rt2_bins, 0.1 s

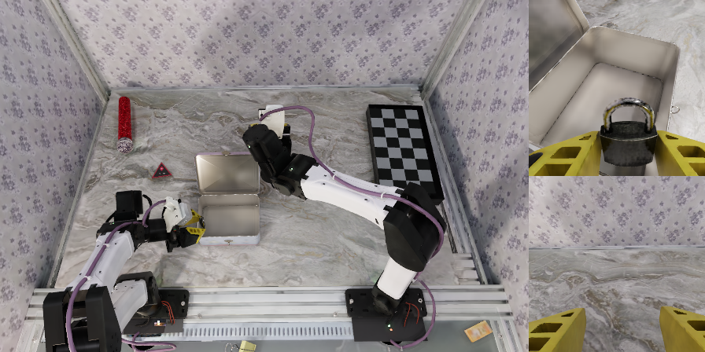R 389 -6 240, 94 5 -34, 4 -100 -4, 46. L 180 177 93, 28 -86 -42, -93 -35 9, 31. Camera -175 0 952, 51 1 -86, 0 -100 -1

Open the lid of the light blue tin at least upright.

0 132 118 127 129 130 126 130 128 126 132 130 131 131 186
